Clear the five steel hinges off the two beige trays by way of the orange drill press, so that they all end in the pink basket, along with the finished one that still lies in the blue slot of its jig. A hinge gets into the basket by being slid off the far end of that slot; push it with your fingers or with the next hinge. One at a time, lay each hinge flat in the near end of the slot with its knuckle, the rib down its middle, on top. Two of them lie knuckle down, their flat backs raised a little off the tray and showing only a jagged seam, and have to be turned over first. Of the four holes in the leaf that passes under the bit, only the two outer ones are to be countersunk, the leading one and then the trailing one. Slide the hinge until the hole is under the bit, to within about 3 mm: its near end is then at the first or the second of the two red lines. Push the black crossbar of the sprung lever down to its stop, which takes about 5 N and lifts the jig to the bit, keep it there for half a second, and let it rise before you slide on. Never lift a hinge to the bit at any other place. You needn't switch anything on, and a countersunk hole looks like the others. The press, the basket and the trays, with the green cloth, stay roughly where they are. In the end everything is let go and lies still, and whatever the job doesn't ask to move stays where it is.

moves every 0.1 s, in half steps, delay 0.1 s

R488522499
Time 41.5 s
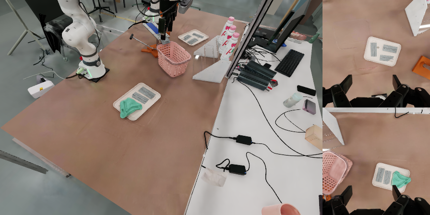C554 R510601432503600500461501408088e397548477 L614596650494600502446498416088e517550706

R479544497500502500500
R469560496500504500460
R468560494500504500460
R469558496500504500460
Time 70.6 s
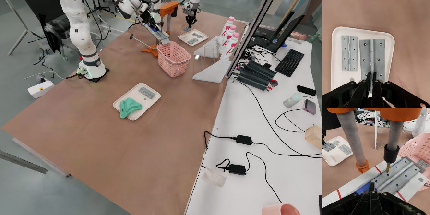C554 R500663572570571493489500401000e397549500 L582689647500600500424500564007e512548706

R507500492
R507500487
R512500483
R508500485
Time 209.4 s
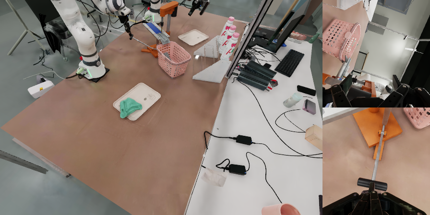C554 R438682576529596496509493401000e378546497 L568627593458500409531406486088e520551706

R487558505
R493548504
R501528502
R503518501
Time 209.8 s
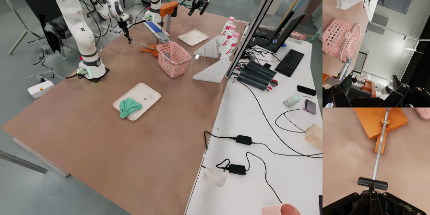C554 R434692577529596497509494401000e385547502 L568627593458500409531406486088e520551706

R505512502
R504514500
R504512500
R506506499
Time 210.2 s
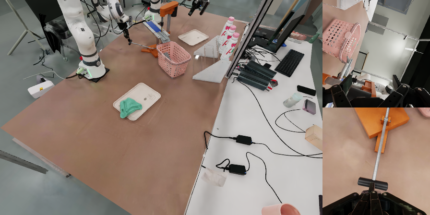C554 R434694577530595497509494401000e387547504 L568627593458500409531406486088e520551706

R506506499
R506506499
R506506499
R506506499
R509496500
R511486499
R519446497
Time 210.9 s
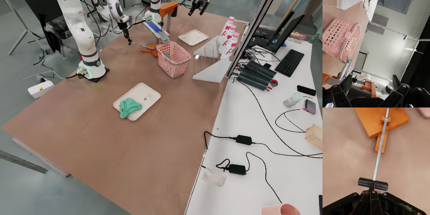C554 R435694577529596497509494401000e385547502 L568627593458500409531406486088e520551706

R521412494
R532404488498500496500
R536424486499500494500
R527468491
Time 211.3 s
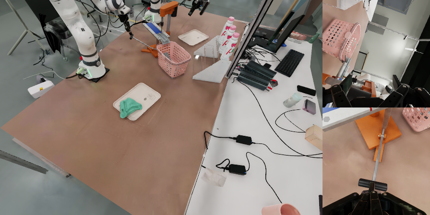C554 R440677576532595497509494401000e374545495 L568627593458500409531406486088e520551706

R511492499
R496504502
hold
hold
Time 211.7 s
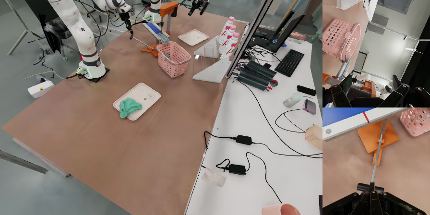C554 R443674575533594497509494401000e372545493 L568627593458500409531406486088e520551706

R527488495503500492500
R552476487504500482500
R568468479506500477500
R559472479504500478500
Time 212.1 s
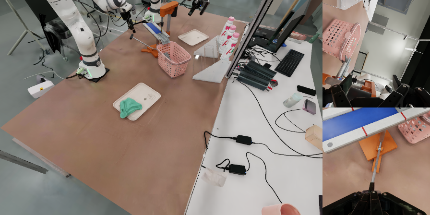C554 R450671574540592499508495400000e371545492 L568627593458500409531406486088e520551706

R558472482504500478500
R560472481504500478500
R562472480504498478500
R560472481504498478500
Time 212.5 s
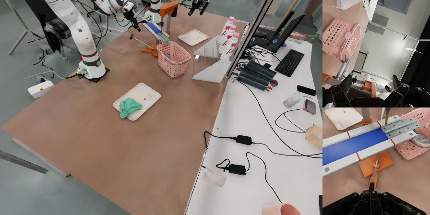C554 R462665570554584502508497400000e368545492 L568627593458500409531406486088e520551706

R562472484505500479500
R563474486505500479500
R567480495504500482500
R567490504503500485500
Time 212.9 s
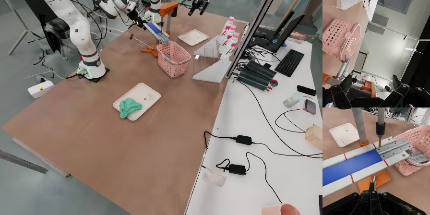C554 R475659566566575504507499400000e369546494 L568627593458500409531406486088e520551706

R569502521501500493500
R567510531500500496500
R561514532
R559514528501498497500
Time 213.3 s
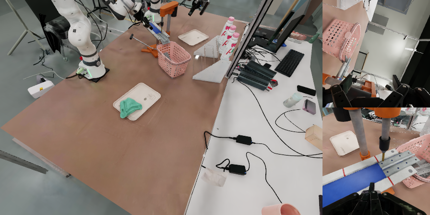C554 R488660570570571505507500400000e382546497 L568627593458500409531406486088e520551706

R560512526
R547512503499488498500
R530508480500480500500
R519502459503486501500
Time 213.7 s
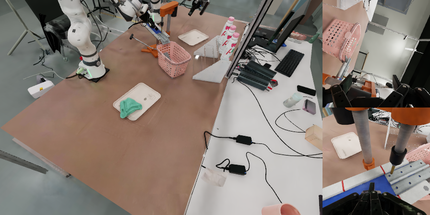C554 R499662573570571509513499401000e395548498 L568627593458500409531406486088e520551706

R521500458502494499500
R519498468
R518500469
R517498471
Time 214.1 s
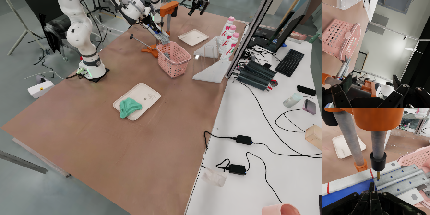C554 R503663565570571513518500402000e395548496 L568627593458500409531406486088e520551706

R512498480
R511498486
R510500484
R510500484
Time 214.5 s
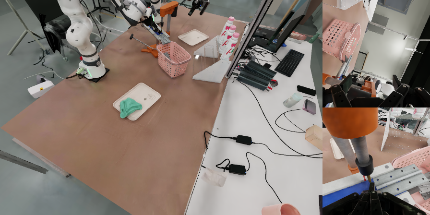C554 R505663561570571513518500402000e396548495 L568627593458500409531406486088e520551706

R506498490
R507498492
R507500487
R509500487
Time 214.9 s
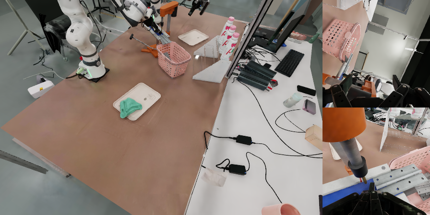C554 R506663559570571513518500402000e396548494 L568627593458500409531406486088e520551706

R505500493
hold
hold
hold
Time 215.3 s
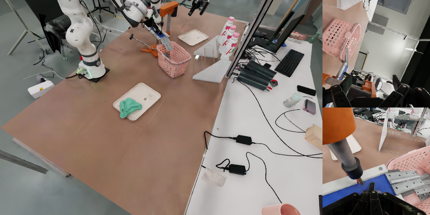C554 R507663558570571513518500402000e396547494 L568627593458500409531406486088e520551706

R480488497500502500500
R457474490500506500500
R436466490497512499540
R430468495497514499540
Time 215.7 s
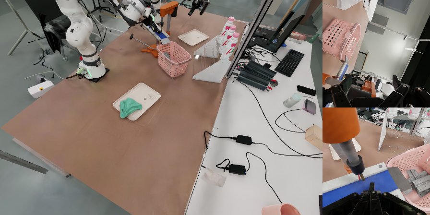C554 R502659557570571512515501401002e389546494 L568627593458500409531406486088e520551706

R436478501498514501540
R445482499498514501540
R460488496498512501540
R466490499500508500540
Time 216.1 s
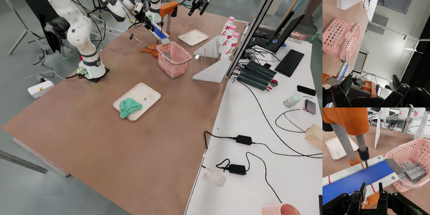C554 R490655557571571504506500400037e373545495 L568627593458500409531406486088e520551706

R472492498500506500540
R474492497500506500536
R477492498498506501526
R483494497498506501517
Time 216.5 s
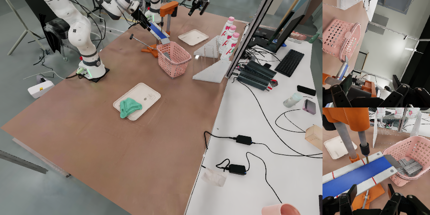C554 R484653558571571501502500400076e366546494 L568627593458500409531406486088e520551706

R487496496500504500507
R486496498500504500500
R486494498
R487496500
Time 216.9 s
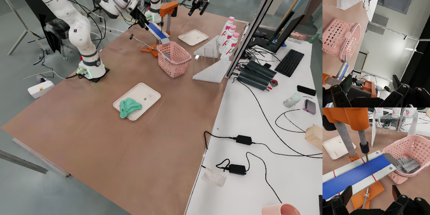C554 R482652558571571499499500400088e363546493 L568627593458500409531406486088e520551706

R489496496500504500500
R495500494
R496498497
hold
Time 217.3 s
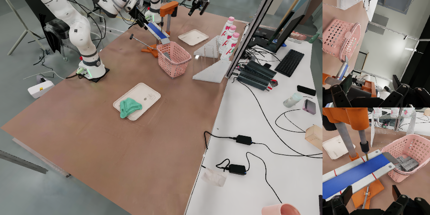C554 R480651558571571498497500400088e361546492 L568627593458500409531406486088e520551706

hold
hold
hold
hold
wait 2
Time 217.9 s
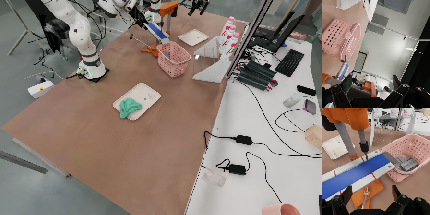C554 R480651558571571498497500400088e361546492 L568627593458500409531406486088e520551706

hold
hold
hold
hold
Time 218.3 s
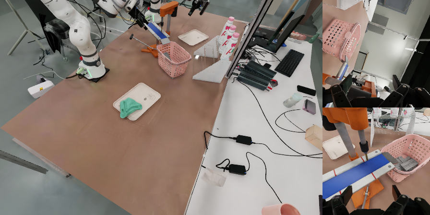C554 R480651558571571498497500400088e361546492 L568627593458500409531406486088e520551706

hold
hold
hold
hold
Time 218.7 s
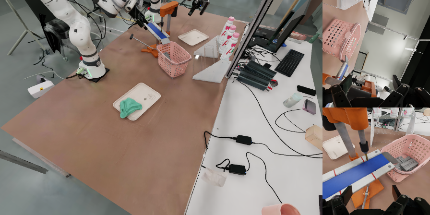C554 R480651558571571498497500400088e361546492 L568627593458500409531406486088e520551706

hold
hold
hold
hold
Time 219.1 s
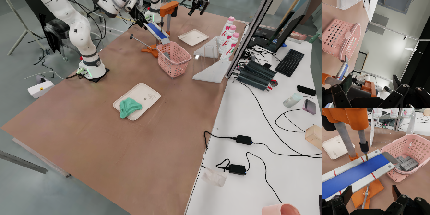C554 R480651558571571498497500400088e361546492 L568627593458500409531406486088e520551706

done
